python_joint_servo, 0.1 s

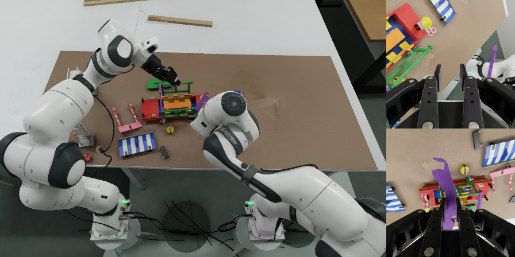R joints 22 -43 25 -142 13 126 -145, 282 -42 300, 37 24 -90, -12 97 21, 19. L joints -15 -12 -6 -115 -46 105 23, 441 58 331, -11 -68 -73, -45 -62 64, 30. Camera -189 -7 1126, 46 -1 -89, 0 -100 2
right.servo_j([0.385, -0.757, 0.435, -2.474, 0.235, 2.195, -2.526])
right.gripper.move(0.019)
left.servo_j([-0.261, -0.202, -0.111, -2.013, -0.799, 1.841, 0.393])
left.gripper.move(0.030)

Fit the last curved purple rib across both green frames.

right.servo_j([0.415, -0.850, 0.357, -2.532, 0.245, 2.201, -2.561])
right.gripper.move(0.000)
left.servo_j([-0.279, -0.151, -0.106, -1.991, -0.882, 1.862, 0.512])
